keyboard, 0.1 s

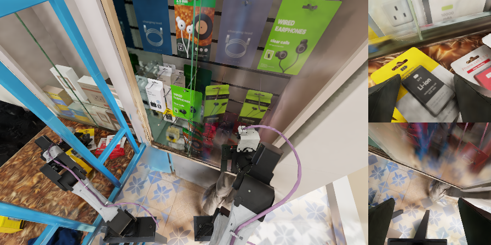R 177 563 274, -3 56 83, 100 1 2, 87. L -623 798 540, 45 20 87, 86 16 -48, 73. Camera 866, -2 78 62, 100 3 0

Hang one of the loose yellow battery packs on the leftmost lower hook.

L> a13 r10 s4 q3 j1 x41
